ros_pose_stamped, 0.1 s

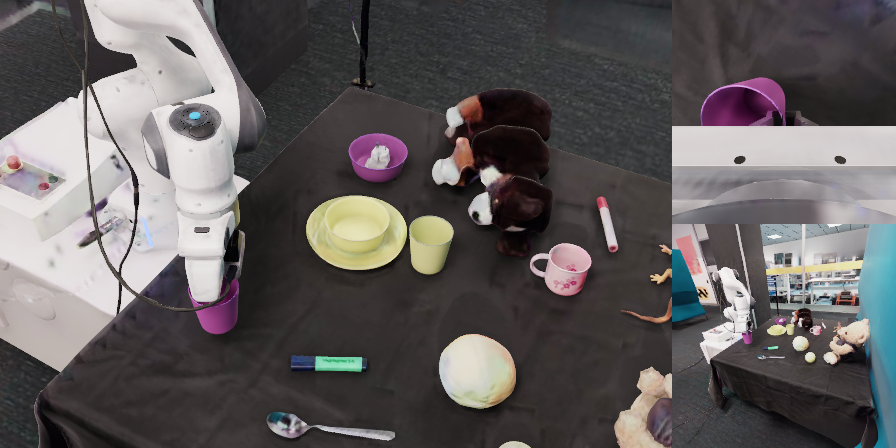R 338 -250 116, 3 -7 -100, -50 86 -8, 3. Camera 904 -864 982, -37 64 -68, 87 50 0
pose: {position: {x: 0.3380, y: -0.2504, z: 0.1159}, orientation: {x: -0.257, y: 0.966, z: -0.038, w: 0.008}}
gripper: {position: 0.0025}

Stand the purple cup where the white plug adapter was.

pose: {position: {x: 0.2901, y: -0.2874, z: 0.0993}, orientation: {x: -0.261, y: 0.963, z: -0.058, w: 0.016}}
gripper: {position: 0.0000}
